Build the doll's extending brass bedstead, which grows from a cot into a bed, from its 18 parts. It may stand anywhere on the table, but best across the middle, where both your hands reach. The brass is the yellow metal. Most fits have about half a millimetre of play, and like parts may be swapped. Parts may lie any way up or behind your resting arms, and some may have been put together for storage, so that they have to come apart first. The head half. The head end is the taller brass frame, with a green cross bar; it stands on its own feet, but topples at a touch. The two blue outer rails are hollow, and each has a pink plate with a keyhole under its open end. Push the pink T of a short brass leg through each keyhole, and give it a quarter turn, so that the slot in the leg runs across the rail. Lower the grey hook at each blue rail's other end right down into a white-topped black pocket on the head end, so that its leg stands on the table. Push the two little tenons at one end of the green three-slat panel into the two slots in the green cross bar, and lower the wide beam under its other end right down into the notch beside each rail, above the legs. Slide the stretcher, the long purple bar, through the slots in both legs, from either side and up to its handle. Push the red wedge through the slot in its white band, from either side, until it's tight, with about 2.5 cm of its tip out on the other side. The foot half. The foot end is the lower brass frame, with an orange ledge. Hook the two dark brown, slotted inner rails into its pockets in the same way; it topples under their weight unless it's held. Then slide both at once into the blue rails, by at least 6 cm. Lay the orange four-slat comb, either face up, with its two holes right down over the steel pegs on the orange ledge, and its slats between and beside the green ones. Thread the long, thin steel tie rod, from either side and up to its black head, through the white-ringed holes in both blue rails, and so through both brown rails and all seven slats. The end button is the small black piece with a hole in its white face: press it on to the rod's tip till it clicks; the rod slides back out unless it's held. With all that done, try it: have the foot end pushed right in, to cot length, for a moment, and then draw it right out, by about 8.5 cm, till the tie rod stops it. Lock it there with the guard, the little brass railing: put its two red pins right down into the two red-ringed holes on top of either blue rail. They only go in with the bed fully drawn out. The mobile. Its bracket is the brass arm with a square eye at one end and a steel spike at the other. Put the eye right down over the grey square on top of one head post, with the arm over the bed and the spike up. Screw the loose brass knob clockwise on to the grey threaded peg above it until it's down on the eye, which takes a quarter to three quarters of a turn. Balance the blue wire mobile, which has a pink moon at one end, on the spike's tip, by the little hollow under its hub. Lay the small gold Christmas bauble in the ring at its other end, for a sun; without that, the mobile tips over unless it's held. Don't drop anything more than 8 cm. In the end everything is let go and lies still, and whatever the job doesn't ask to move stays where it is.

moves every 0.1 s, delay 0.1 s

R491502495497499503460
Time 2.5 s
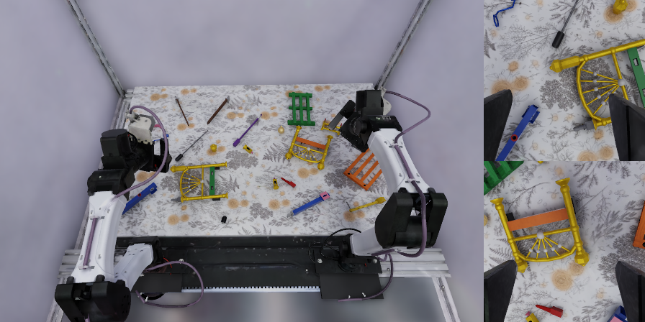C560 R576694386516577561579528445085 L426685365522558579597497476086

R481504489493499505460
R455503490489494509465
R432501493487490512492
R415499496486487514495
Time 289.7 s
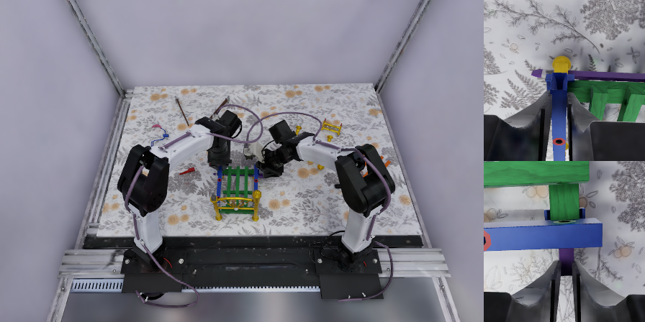C560 R513731369441581503507501600011 L473722373500597525600500498013

R493496499500498502490 L501500498
R494496499 L502500498
R495496499 L503499498499501499490
R496497498500499502490 L505499498499502499490
R498498498500500502490 L507499499499504499490
R500499498500501501490 L509499500499505499490
R502499497500503501490 L511499500499506499490
R504499496500504501490 L513499501500507499490
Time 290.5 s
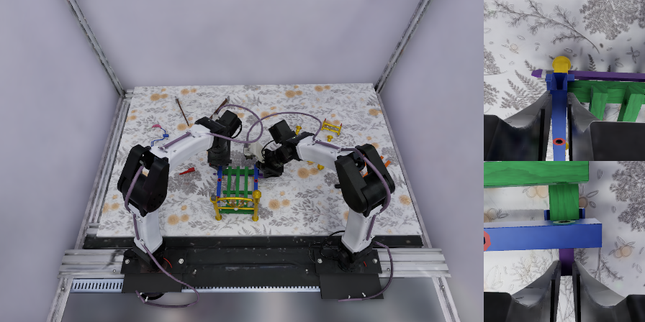C560 R513731369441581503507501600011 L473722373501597525600500497013

R506499495500505501490 L514499501499508499490
R507499494501506501490 L515499501499508499490
R509499493501506501490 L515499500499507499490
R508499494501505501490 L515500500499506499490
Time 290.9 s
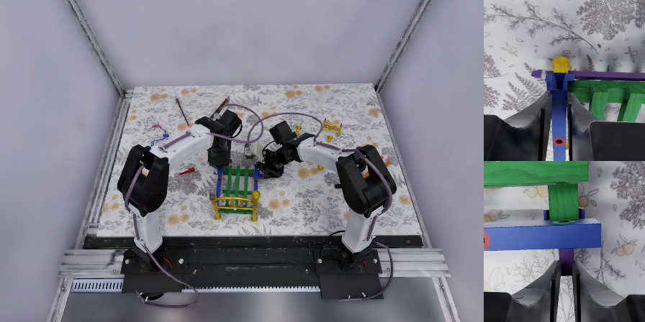C560 R513731368440580505511502599011 L473721373502597526600500494013

R508499495501504500490 L513501500499505500490
R507499496500503500490 L512501500499504500490
R507499497 L512501500498504500490
R507499497 L511501500498503500490
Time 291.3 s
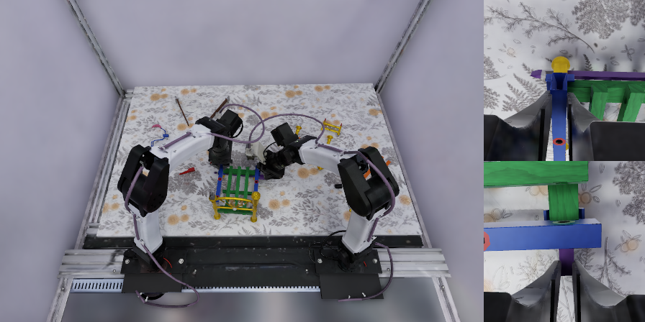C560 R513731368440580506512502599011 L474721374502597526600500492013

R507499497 L511501500498503500490
R507499497 L511501499498503500490
R506499497 L511502499498503500490
R506499497 L511502499498503500490
R506499497 L511502499498503500490
R507499497 L511502499498503500490
R507499497 L511502499498503500490
R506499497 L511502499498503500490
R506499497 L511502499498503500490
R506499497 L511502499498503500490
R506499497 L511501499498503500490
R506499497 L511501499498503500490
R505498497 L510500499498503500490
R505497497 L510499499498503500490
R504497497 L509498499498503500490
R504496497 L509498499498503500490
R506496498 L510497499498503500490
R508496499501503500490 L511497498498503500490
R509496499 L512497498498503500490
R510496499 L513498498498503500490
R511496499 L514498498498503500490
R511496499 L514499498498502500490
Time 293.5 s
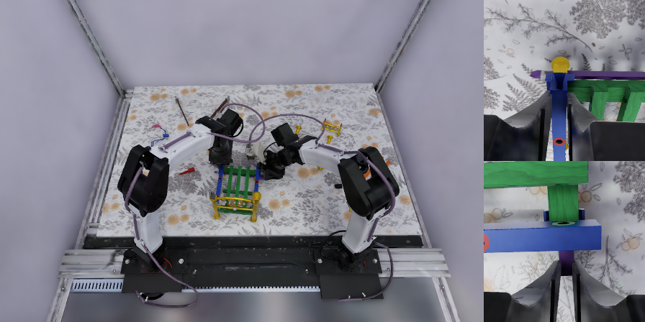C560 R514732367440580506513503599011 L475720374503596526600499491013

R510497499 L513501498
R509497499 L512503497
R509498500 L512505497
R509499500 L511506498
R509498500 L511506498
R509498500 L511505498
R509498500 L511506498
R509498500 L511506498
R509498500 L511506498
R509498500 L511506498
R509498500 L511506498
R509498500 L511506498
R509498500 L511506498
R509498500 L511506498
R509498500 L511506498
R509498500 L511506498
R509498500 L511506498
R509498500 L511506498
R509498500 L511505498
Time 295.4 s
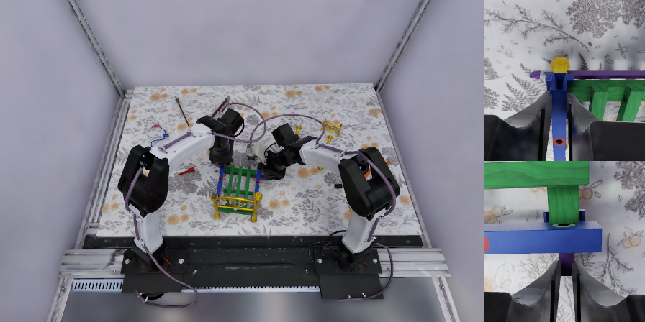C560 R514732367440580506514502599011 L475720374504596527599499489013

R508498500 L511506498
R506498500 L509506498
R503498501 L507506499
R501498502 L504506498
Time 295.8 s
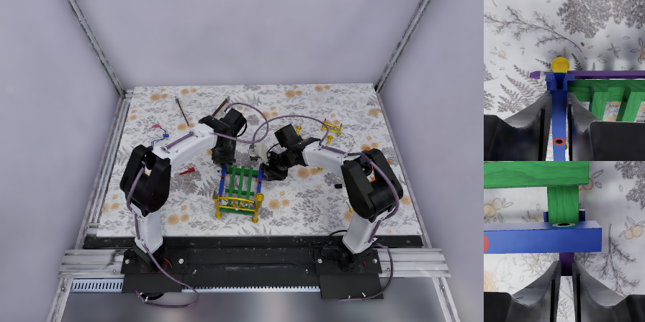C560 R516732367440580507515502599011 L478720374504596527599499488013

R500498502 L502505497
R499498502 L502505497
R499499502 L502505497
R499499502 L502505497
R499499502 L502505497
R499498502 L502505497
R499498502 L502505497
R500499502 L502505497
R500499502 L502505497
R499499501 L501504498
L500503499499499500490
R500500501 L500502499
L500501499
R500500501500500500514 L500502499499500500516
R500500501500500500507 L500501499499500500516
R500500501500500500506 L500501499499499500515
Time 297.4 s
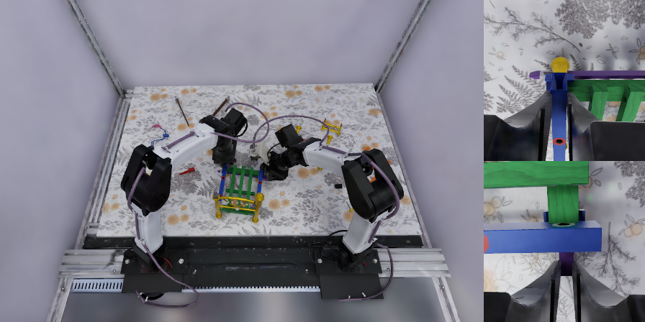C560 R516731367440579509515501599021 L481720373509596525599494486027

R502501497 L489502503501498505500
R502501497 L484502505502497507500
R502501497 L485502505502497507500
R502501497 L485502505502497506500
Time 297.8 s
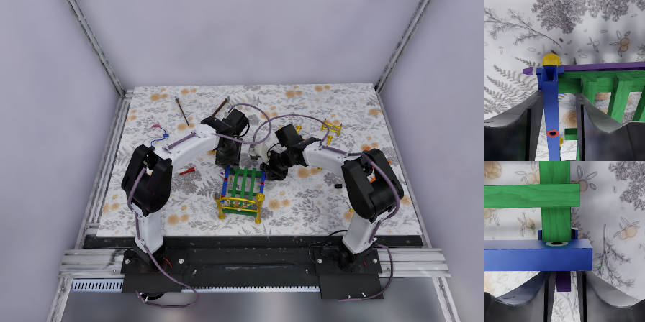C560 R516731368440579509515501599019 L482720372511596524599493485029

R502501497 L485502504501497506500
R502501497 L486502503501497506500
R502501497 L486498498500498507500
R502501497 L486494493498499507500
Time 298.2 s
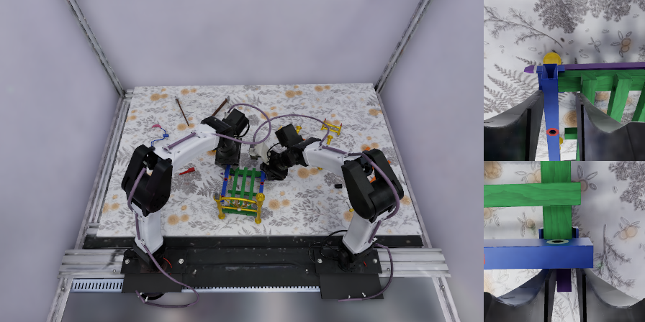C560 R516731367440579509515501599018 L481720372508597524599495487029

R501501497 L484483488497504508500
R501501497 L483472485496508508500
R501501497 L477465490497520510500
R501501498 L471462496498531512500
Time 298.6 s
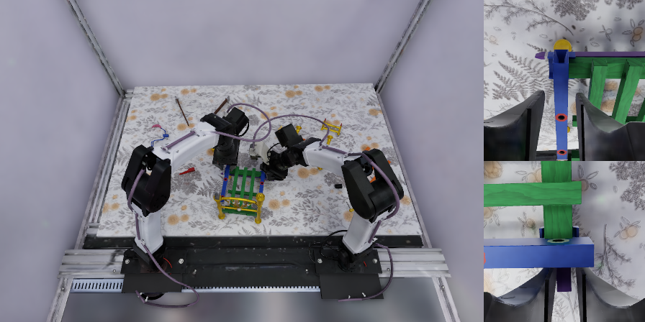C560 R516731367440580508515501599018 L478714370504598520598500480029

L464472502497540513500
L459484505495545514500
L454498508492547514500
L455506509490549513500
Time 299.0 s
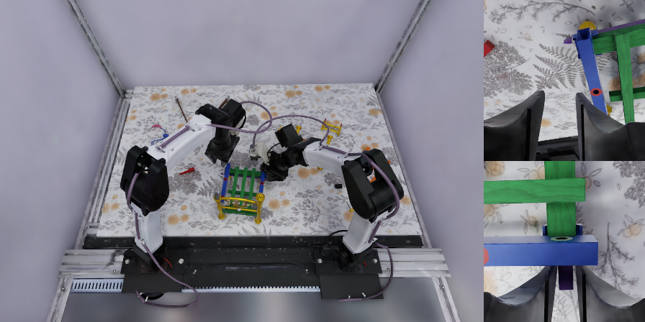C560 R516731367440580508515502599018 L469710372500599517587508450029

L459513511489551512500
L462520512487552511500
L464526511486550509500
L465529509485548507500
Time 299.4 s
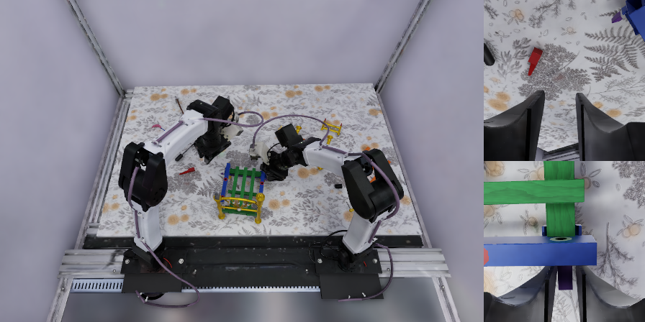C560 R516731367440580508515502599018 L458713377496599509557510419029

L470526504487537505500
L475524498488526504500
L484519494490517503500
L491515492492511502500
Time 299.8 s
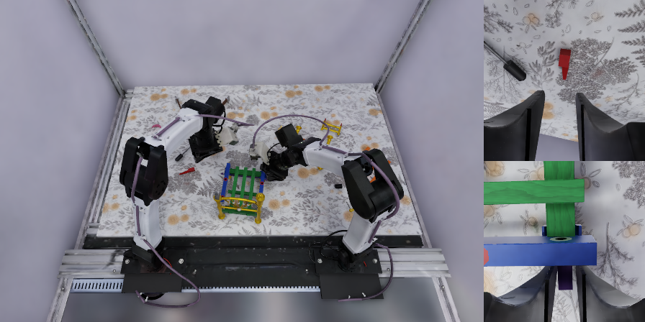C560 R516731367440580508515502599018 L451718381493600503533505406029

L494512491493507501500
L494510490494505501500
L495510490494503501500
L494510490494503501500
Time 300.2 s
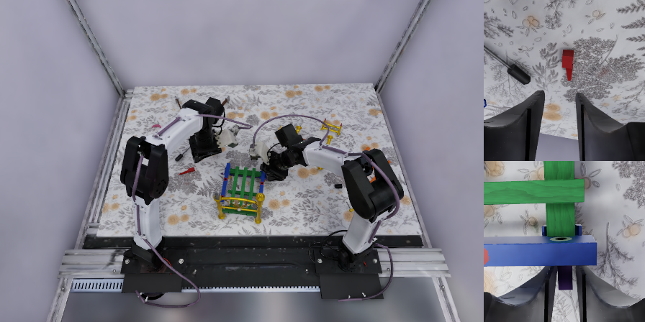C560 R516731367440580508515502599018 L451718381493600502529504405029

L495508491495502500500
L496506493496501500500
L497503496
L499501498
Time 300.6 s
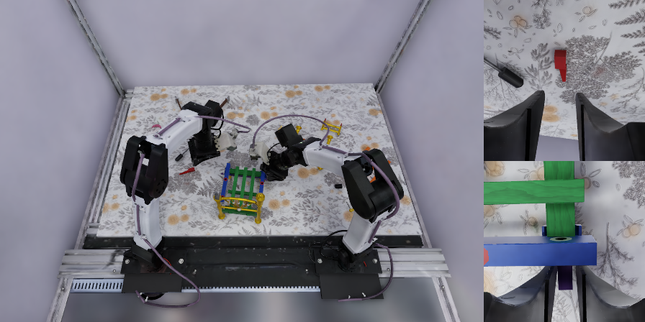C560 R516731367440580508515502599018 L450721379493600499528501404029

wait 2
L502503503501500498500
L505507507503501496500
L503512508503501494500
L501515509504501493500
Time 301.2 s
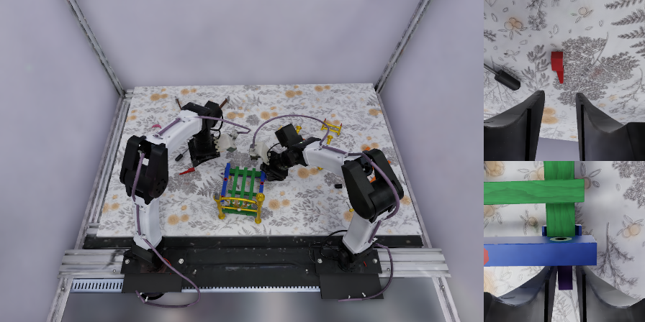C560 R516731367440580508515502599018 L450722378495600497527499404029

L500514509504500493500
L501511510505500494500
L504504512506500495500
L504501510506501496500
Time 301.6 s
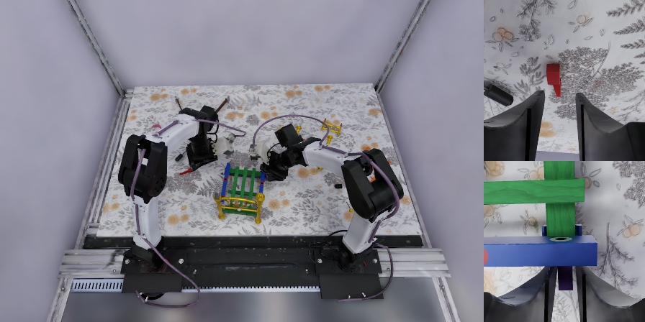C560 R516731367440580508515502599018 L448728378498600496528497404029

L502500508505500496500
L499501505504500497500
L498500504503499497500
L500498506504499497500
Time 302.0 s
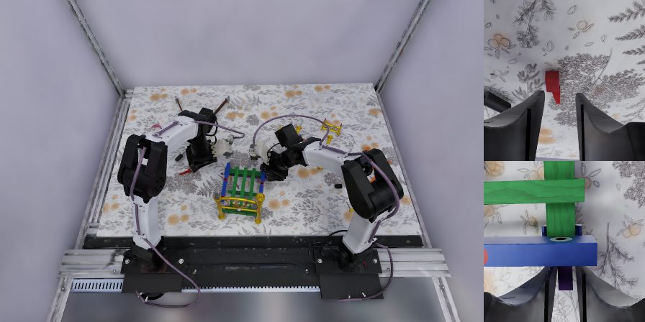C560 R516731367440580508515502599018 L447730377499600495528495404029

L502495507505500497500
L504494508505500498500
L504493508505500498500
L504493508505500498500
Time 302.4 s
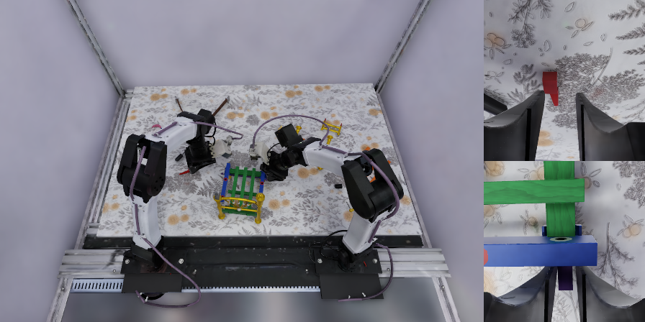C560 R516731367440580508515502599018 L446731377499600494528495404029

L504492508505500498500
L504493508505500498500
L503493507504500498500
L503493505504500498500
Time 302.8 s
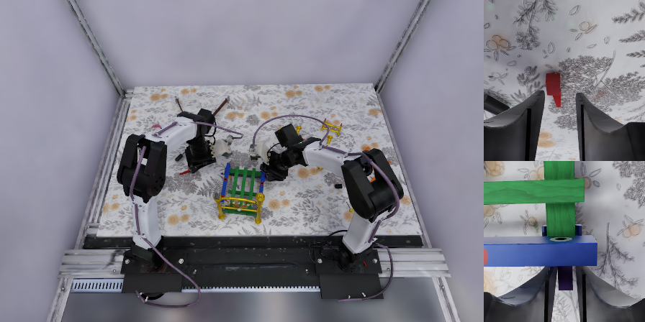C560 R516731367440580508515502599018 L447731378500600496528496404029

L502493503503500499500
L502494502
L501497500
hold
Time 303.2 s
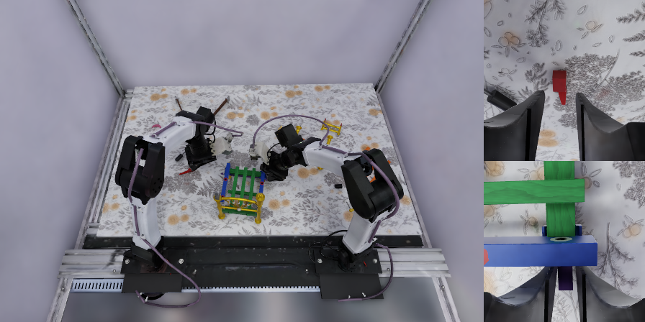C560 R516731367440580507515502599018 L447729379502600499528499404029

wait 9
L500503502
L501505504501500500500
L501510503
L502513503
L502516502
L501518500
L499519498498500501500
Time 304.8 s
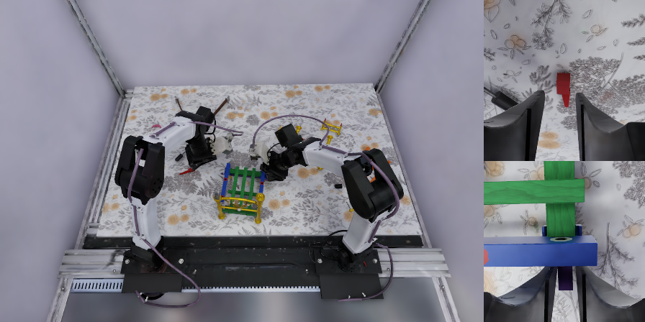C560 R516731367440580507515502599018 L448730380502600501528501404029

L499520496497500501500
L498521495496500501500
L498520494496500501500
L498517495496500501500
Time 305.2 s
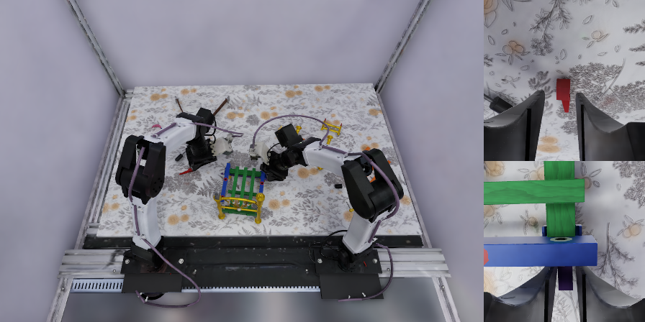C560 R516731367440580507515502599018 L448732380502600500528500404029

L499515496497500501500
L499513496
L500513496
L499513496
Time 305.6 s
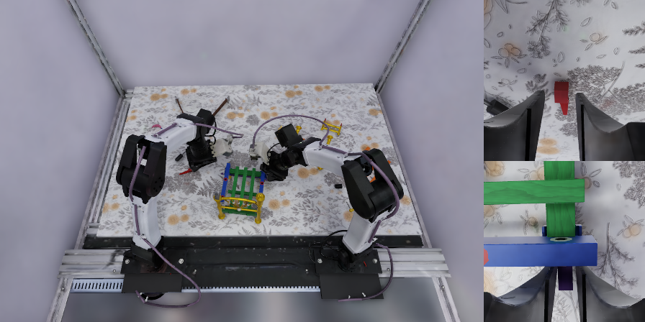C560 R516731367440580507515502599018 L447733379502600500528499404029

L499512496
L499508498
L500502499
hold
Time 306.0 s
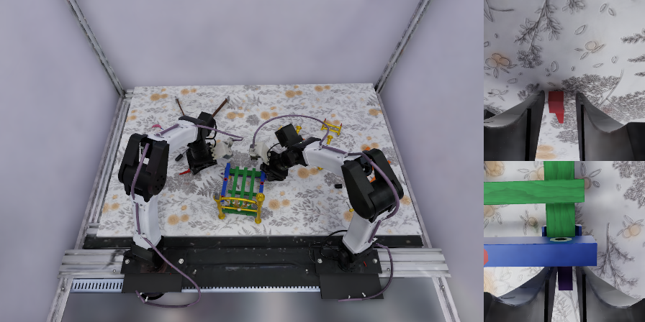C560 R516731367440580508515502599018 L447736378501600498528497404029

hold
hold
hold
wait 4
L501499501500500500471
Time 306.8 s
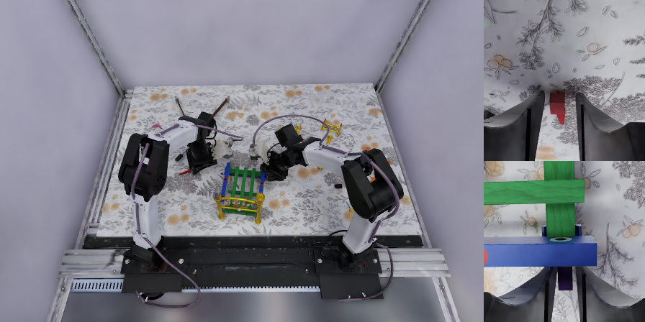C560 R516731367440580508515502599018 L447736379501600498528498404029

L501499500500500500471
L501499501500500500481
L500499501500500500488
L500499501500500500488
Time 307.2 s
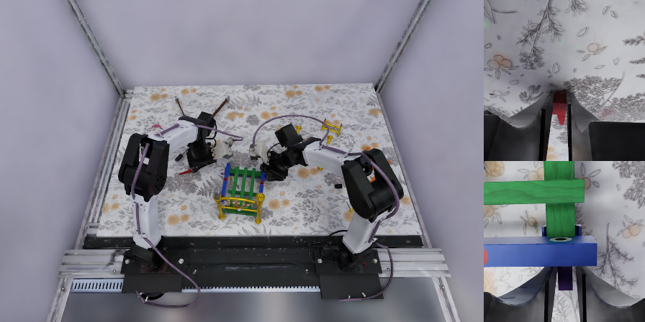C560 R516731367440580508515502599018 L447736379501600498528498404012

L500499501500500500488
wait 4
R500500499500500500481 L499496497499500500490
R500500499500500500481 L498492494497500501490
R501500500500500500488 L495479492496498502490
R501500500500500500489 L494466492496496502490
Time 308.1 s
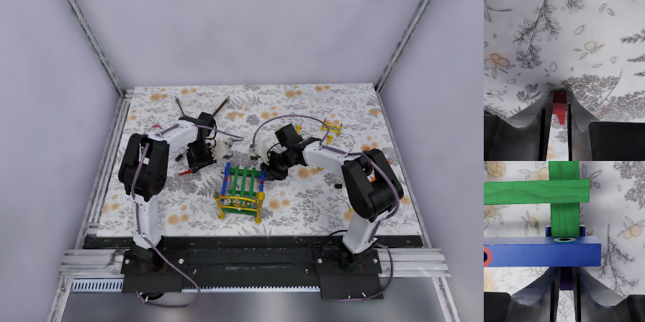C560 R516731367440580507515503599012 L447734377500600495529495404012

R501500500500500499489 L492449505501484501490
L490438516506474500490
L493442525508462499490
L495452528508454499490
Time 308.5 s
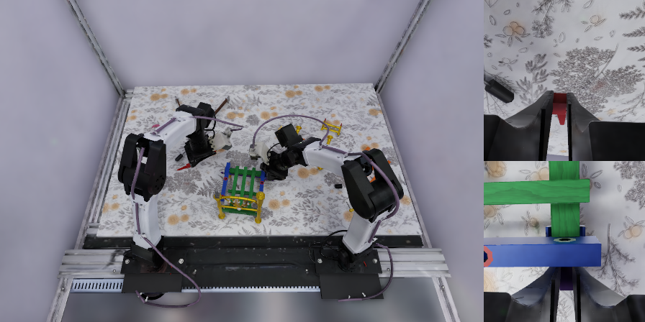C560 R516731367440580507515503599011 L447722383502600499544498410013

L508475523503450500490
L520497518497449500490
L535521511491449501490
L544532507488448501490
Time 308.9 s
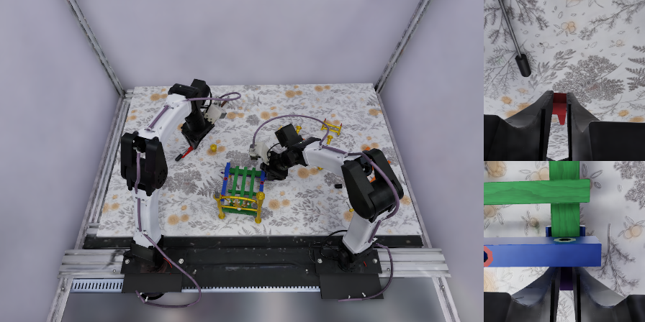C560 R516731367440580507515503599011 L451715392505600505580499440013

L559538500488452502490
L567541496489455503490
L560539492491466503490
L550536490492476503490
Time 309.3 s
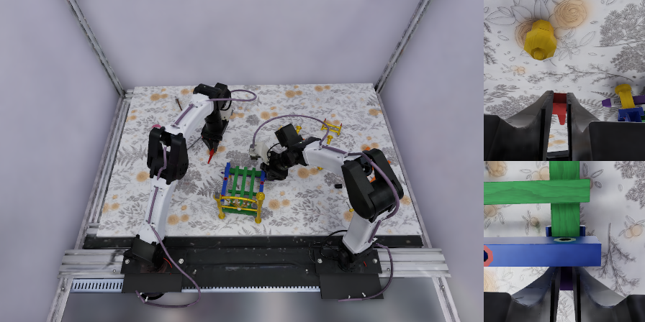C560 R516731367440580507515503599011 L471728393503600496597496475013

L528523492495485503490
L513510496498490502490
L502501499499494502490
L497498501500496501490
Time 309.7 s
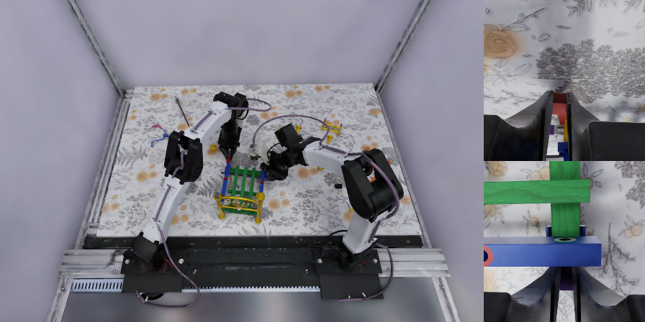C560 R516731366440580507515503599011 L480734391502600492599497486013

L497499502
L496501501
L496501501
L496501501
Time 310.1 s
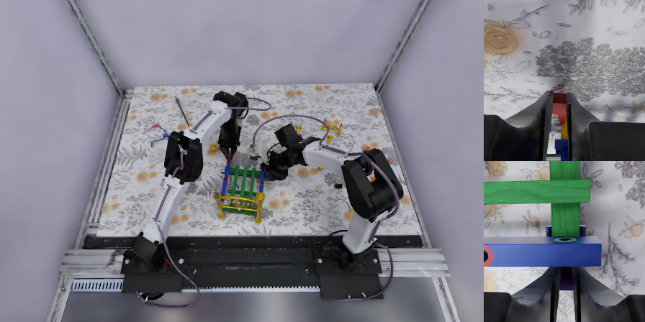C560 R516731366440580507515503599011 L480733391502600492599497488013

L497501501
L498501500
hold
hold
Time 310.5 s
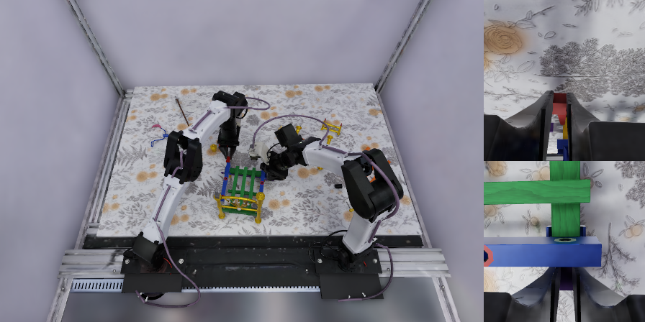C560 R516731367440580507515503599011 L479733391502600492599497488012

hold
L499501501501499501490
L499501502502498502490
L498500501502498502490
L497499499501498502490
L497499499
L498498499
